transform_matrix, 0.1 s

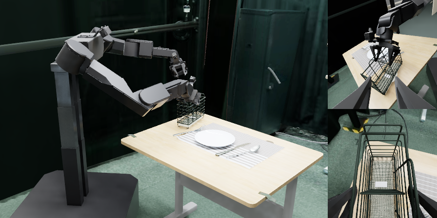R 513 208 124, 28 61 -74, 91 -42 0, 79. L 444 372 234, 25 -95 -21, -93 -18 -32, 36. Camera 560 -1767 802, -10 93 -34, 99 10 0
right matrix: 0.307 0.908 0.285 0.513 0.670 -0.419 0.613 0.208 0.676 0.002 -0.737 0.124; gripper: 0.079
left matrix: -0.263 -0.932 0.249 0.444 -0.275 -0.175 -0.945 0.372 0.925 -0.317 -0.210 0.234; gripper: 0.036

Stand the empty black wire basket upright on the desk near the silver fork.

right matrix: 0.317 0.907 0.277 0.512 0.676 -0.421 0.605 0.207 0.665 -0.005 -0.747 0.123; gripper: 0.044
left matrix: -0.264 -0.932 0.249 0.444 -0.275 -0.175 -0.946 0.371 0.925 -0.318 -0.210 0.234; gripper: 0.037
